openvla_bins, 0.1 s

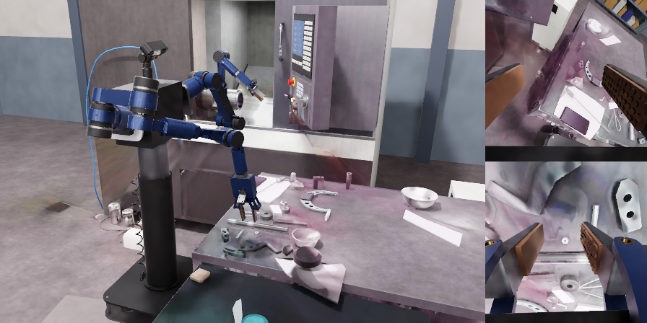R 25 214 1634, 15 89 42, -92 -3 40, 39. L 107 -333 2261, 72 69 -5, -1 -6 -100, 75. Camera 866, 0 -94 -34

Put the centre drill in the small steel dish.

119 129 134 133 124 132 136 128 128 128 128 128 128 252
